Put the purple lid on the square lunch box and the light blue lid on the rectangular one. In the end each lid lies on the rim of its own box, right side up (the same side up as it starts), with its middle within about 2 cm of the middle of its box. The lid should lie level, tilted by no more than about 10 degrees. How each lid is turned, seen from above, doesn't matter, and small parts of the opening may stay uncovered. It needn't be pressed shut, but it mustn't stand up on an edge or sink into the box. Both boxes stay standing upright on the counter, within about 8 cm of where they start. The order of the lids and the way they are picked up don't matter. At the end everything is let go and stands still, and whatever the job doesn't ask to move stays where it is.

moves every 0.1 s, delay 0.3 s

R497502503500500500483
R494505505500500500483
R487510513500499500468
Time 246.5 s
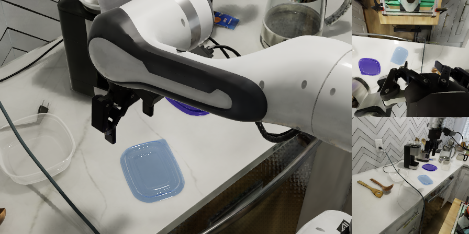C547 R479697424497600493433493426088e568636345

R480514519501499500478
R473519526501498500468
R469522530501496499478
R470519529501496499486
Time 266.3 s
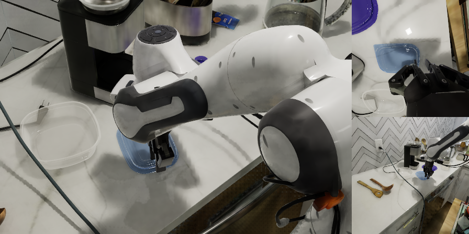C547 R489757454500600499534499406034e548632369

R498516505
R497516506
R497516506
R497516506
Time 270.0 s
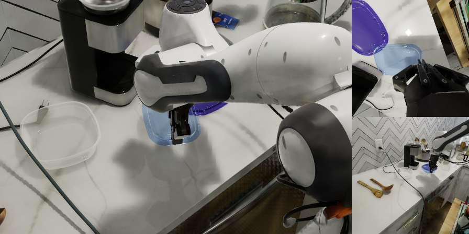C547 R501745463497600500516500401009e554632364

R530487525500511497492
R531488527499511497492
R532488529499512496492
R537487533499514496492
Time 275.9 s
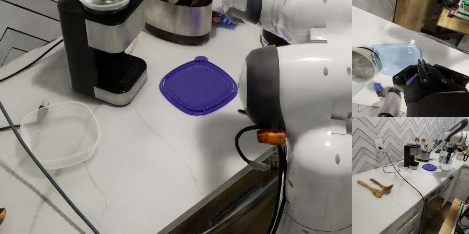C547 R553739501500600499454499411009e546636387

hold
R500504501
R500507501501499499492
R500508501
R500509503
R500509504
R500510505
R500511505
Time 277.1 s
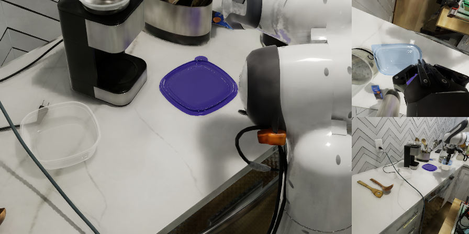C547 R553742500500600499454499411009e546636387

R500505507501499499524
R500504507501499499514
R501504506501499499506
R501504505
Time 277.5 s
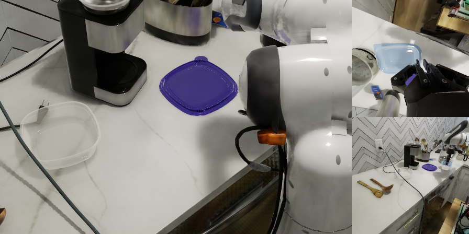C547 R553742500500600499454499411028e546636387

R501503504
R500501503
R500499502
R500498502
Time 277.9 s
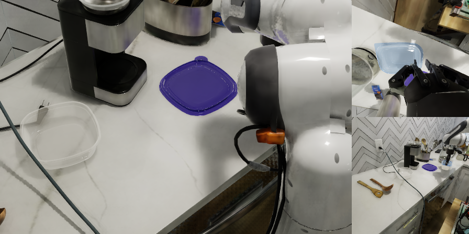C547 R553744501501600500454500411034e545636388

R500498502
R500498501
hold
hold
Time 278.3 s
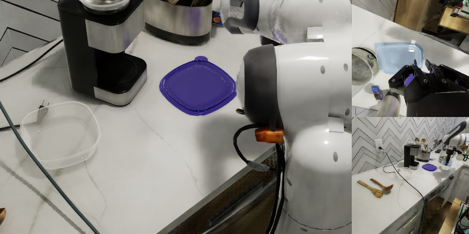C547 R553744501501600500454501411034e545636388

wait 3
R500495499
R500490499
R497483499499495500500
R493477497499491500500
R486480496499484500500
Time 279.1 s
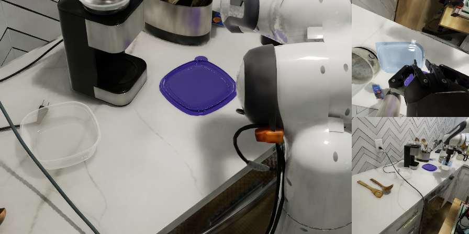C547 R553743502501600501454501411034e545636388

R480484495499480500500
R476492493498477500500
R475499493498475500500
R475504493498475500500
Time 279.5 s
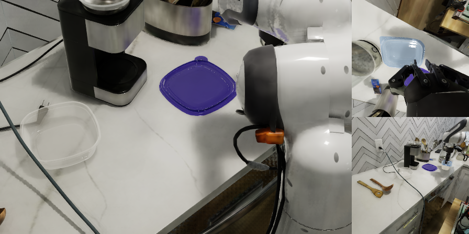C547 R550738504500600501466501406034e545636388

R476507494499475500500
R477511494499475500500
R477514495499475500500
R477516496499475500500
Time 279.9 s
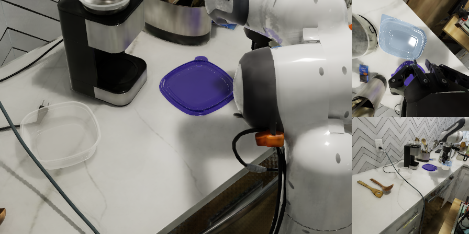C547 R542738503500600501491501400034e544636388

R477518497499475501500
R477519498500475501500
R477519499501476501500
R478520500501476501500
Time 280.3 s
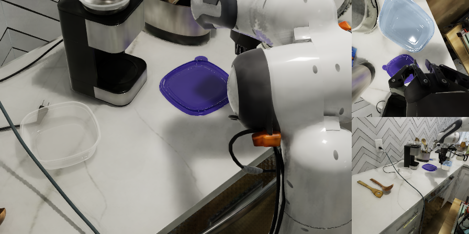C547 R535742502501600499518499402034e542637390

R479520499501476501500
R485516498501483502500
R488515498501485502500
R491514498501486502500
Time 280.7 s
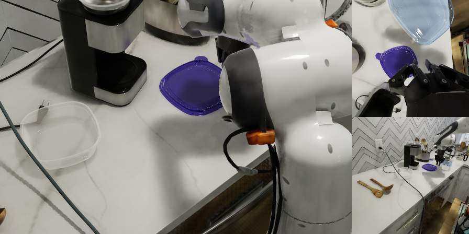C547 R529747503501600499542498409034e539638392

R492514498501487502500
R493513497501489501500
R494512497501492501500
R496512497501495501500
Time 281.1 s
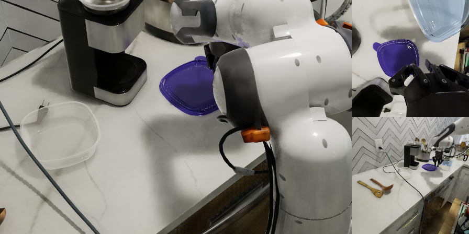C547 R526751503501600499556499417034e538639394

R497512497501496502500
R497512497501497502500
R498511497501498502500
R498508497
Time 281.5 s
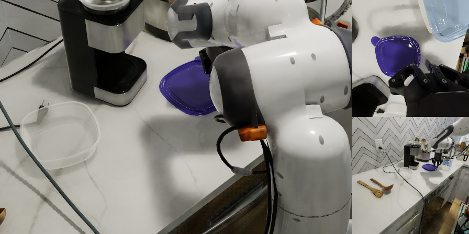C547 R525754503502600499562498421034e537640395

R498505497
R498503497
R498502497
R499502496
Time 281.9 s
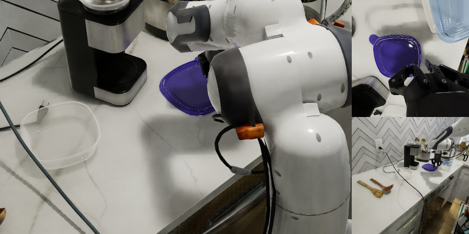C547 R525756503501600499563498423034e536640396

R500500497
R501499497
R501497498
R500497498
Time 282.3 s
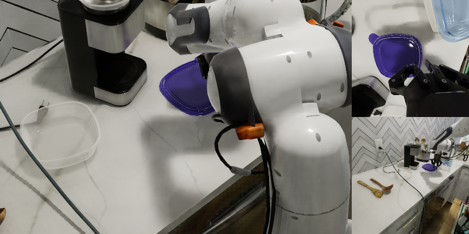C547 R524757503500600499563499423034e536640396

R500497498
R499498498
hold
hold
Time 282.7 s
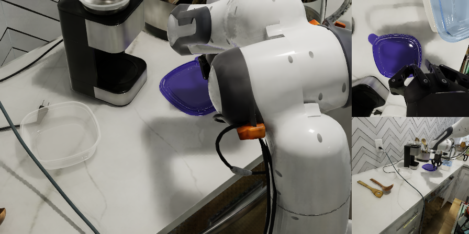C547 R524757502500600500563500422034e536640396

hold
hold
hold
R501503501
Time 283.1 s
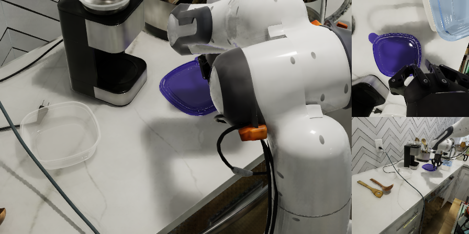C547 R524757502499600500563500423034e537639395

R502506501
R502507501
R502509502
R501511503
R501513503
R501514504
R501515504
R500515505
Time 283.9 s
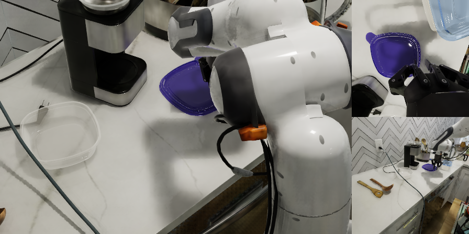C547 R525758501499600500563500422034e537640395

R500515505
R500515505
R501517504
R500500500500500500500
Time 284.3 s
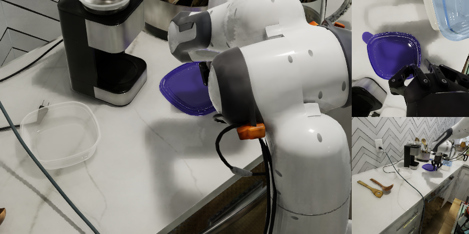C547 R525760501499600500563501422034e536640396

hold
hold
hold
R500500500500500500466
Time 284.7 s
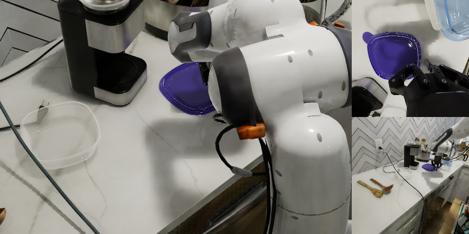C547 R524761501499600501563501422034e536640396

R500500500500500500466
R500501500500500500470
R500501499500500500479
R500501500500500500488
R500500500500500500490
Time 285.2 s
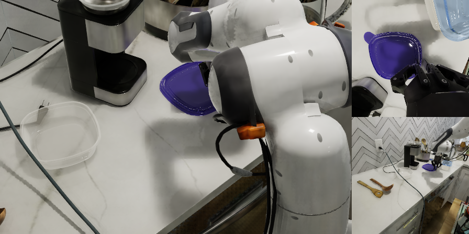C547 R524760501499600501563501422012e536640396

R500500500500500500490
R500500500500500500490
hold
hold
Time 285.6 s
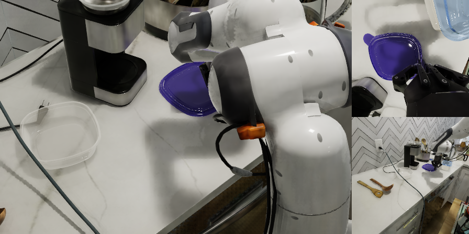C547 R524760501499600501563501422011e537640395

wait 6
R500496500
R500492500
R498481497
R496470493500501500490
R489466482499503499490
R483465471499504499490
R481470467499505499490
R478478460499505499490
R477483456498505498490
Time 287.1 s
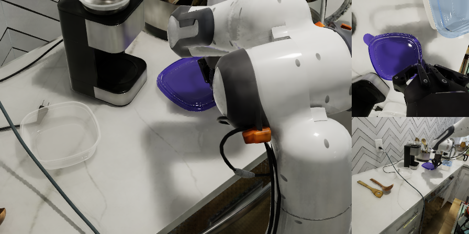C547 R522753499498600502562503422010e539638391

R476487454498505498490
R483490464499504498490
R483491464499505498490
R483491462499505498490
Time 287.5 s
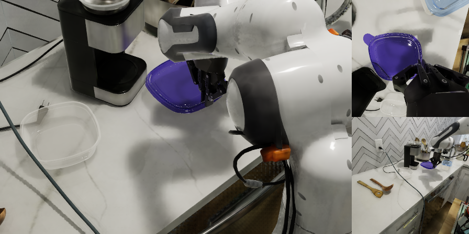C547 R514748489498600501559502419010e542635383

R479490459499506498490
R483491466499505498490
R483490465500505498490
R483490463500505498490
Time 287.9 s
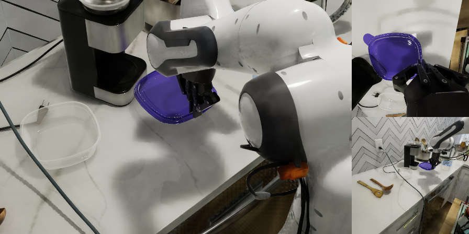C547 R507747479498600501556502417010e545633376

R480490459499505498490
R484491467499504499490
R483490467499505499490
R483490465500505498490
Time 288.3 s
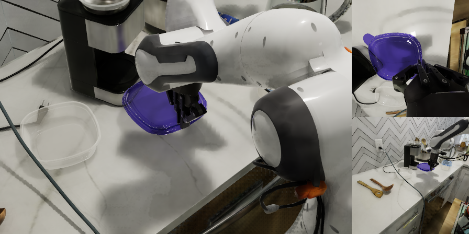C547 R500745469498600501553502415010e548632369

R479490461499506498490
R484491468500505498490
R480491470500505498490
R477490471500505498490
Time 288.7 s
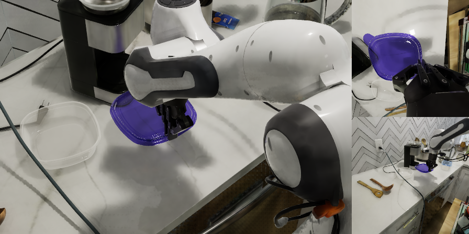C547 R494743460498600501550501414010e550632364

R471490469499506498490
R477491476499505499490
R472491483499505499490
R467491489498506499490
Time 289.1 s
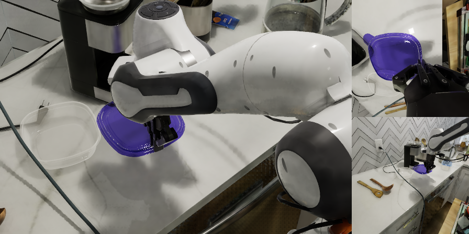C547 R486741451499600501547502412010e552632360

R458490492498506499490
R463491496498505499490
R460492504497505499490
R457494511497506499490
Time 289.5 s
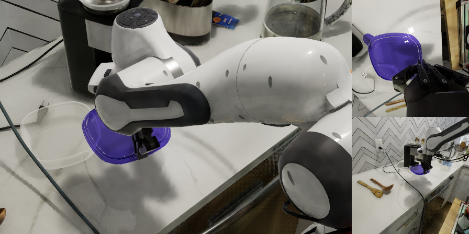C547 R478740446499600503544503410010e551632359

R451494516496506499490
R459496514496505498490
R456498515496505498490
R455499516496506498490
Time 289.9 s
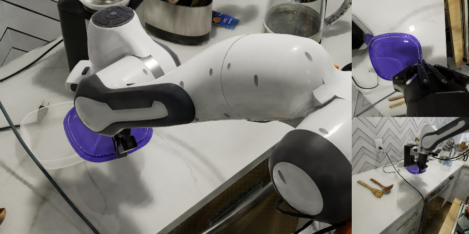C547 R467737447498600503541504409010e547632363

R453499517497506498490
R461499514497505498490
R465503513497505498490
R470506511497505498490
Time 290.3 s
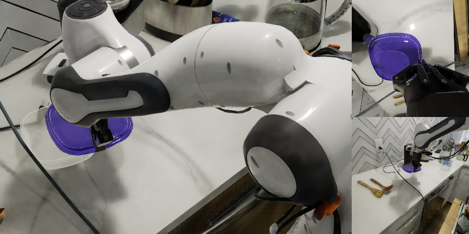C547 R456737450498600503538503408010e540633369

R473506510497504498490
R476506509497504498490
R479505508498504498490
R484503506498503498490
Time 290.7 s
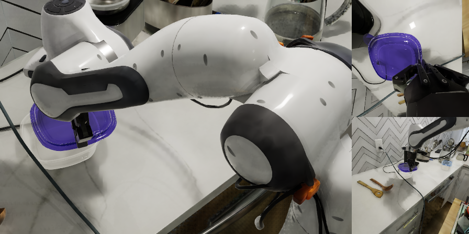C547 R449738453498600502535502407010e534634374

R488505505498503498490
R490506504498502498490
R492508503498502498490
R491509503499502498490
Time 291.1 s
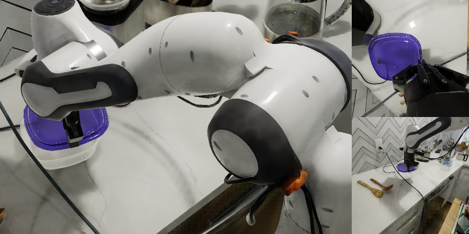C547 R445740454498600501534502406010e531635377

R491509504
R491506504
R491504505
R491502506
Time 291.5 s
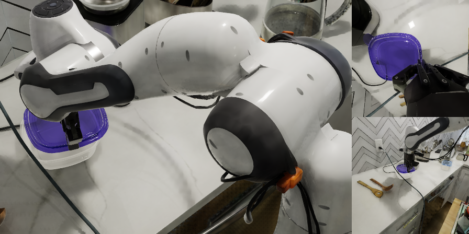C547 R445742454500600500534500406010e530635378

R491501506
R491501506
R492501505
R495501505
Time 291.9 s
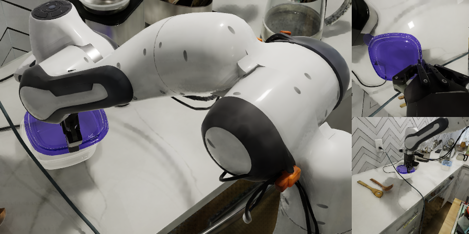C547 R445743454500600500534500406010e529636379

R499501504
R502500503
R503499501
R503499499
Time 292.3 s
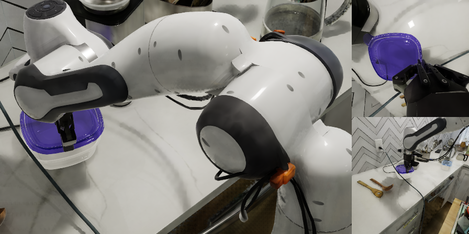C547 R442743455500600500532500405010e528636380

R502498498
R502499497
R502499498
R503499498
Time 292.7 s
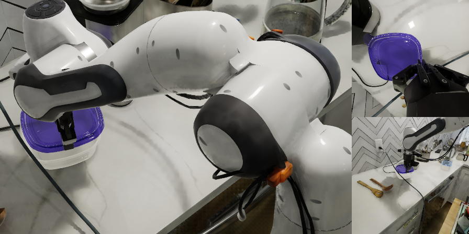C547 R442743456500600500532500405010e527637381

R503499498
R503499498
R502498498
R502498499
R502498499
R501499499
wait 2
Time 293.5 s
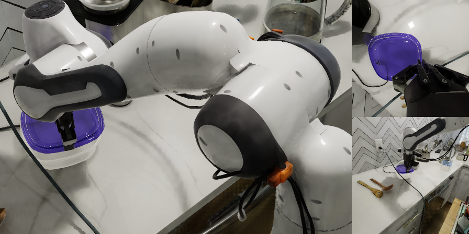C547 R442743455501600500532500405010e528637381

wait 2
R500505498
R499508497499501500490
R499509497
R496509496
R494510495
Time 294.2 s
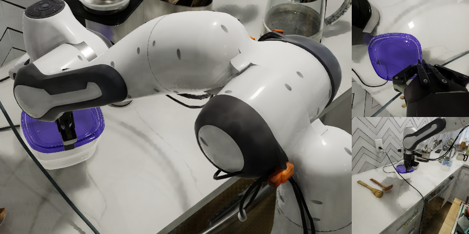C547 R443743455501600500532500405010e528636380

R492510495
R492511496
R491511498
R492510500
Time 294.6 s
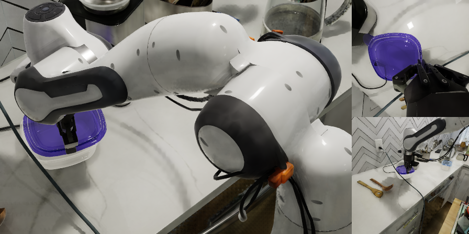C547 R443745453502600499532499405010e528636380

R491508502
R491507503501500503524
R491507503501500503524
R491507503501500503523
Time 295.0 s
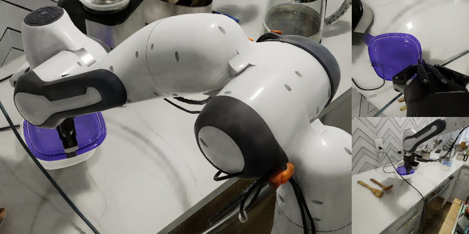C547 R444746452502600498532498405010e527636380

R493506502501500502514
R494505501500500501505
R497502500
hold
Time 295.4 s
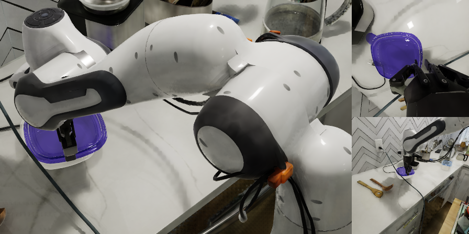C547 R442747453501600500532500405034e527637381

hold
hold
hold
hold
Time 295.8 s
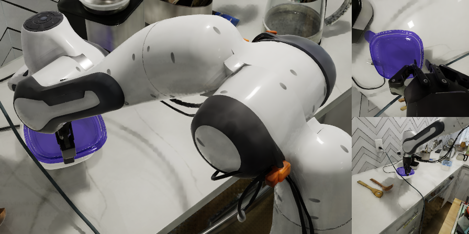C547 R441748453500600500532500405034e526637381

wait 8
R501494500500500500510
R501488500500500500510
R501477499500500500529
R502467498499500499522
R503457497499500499540
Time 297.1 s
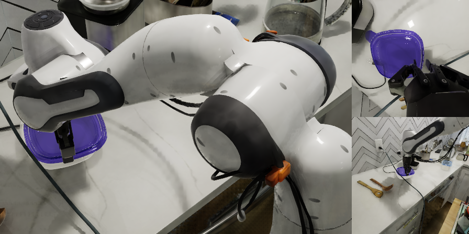C547 R441747454500600500532500405045e527637381

R503450497499500499533
R504451497500500500524
R504454497500500500515
R504470497499500499506
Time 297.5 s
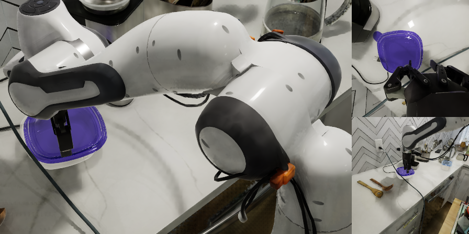C547 R440737454500600500532500405073e529636379

R504484497
R503495498
R503500498
R503501499
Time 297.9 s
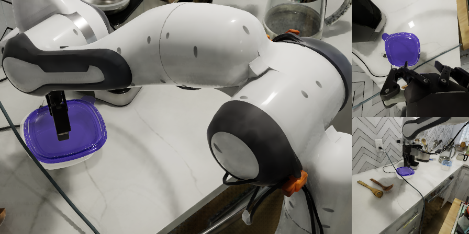C547 R440725454499600500532501405088e531635377

hold
hold
hold
hold
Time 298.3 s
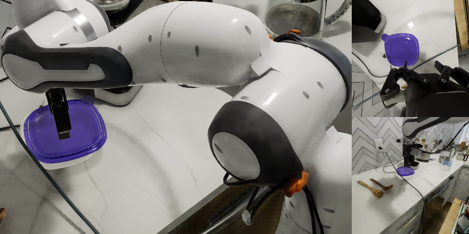C547 R441725453500600500532499405088e531635377

hold
hold
hold
hold
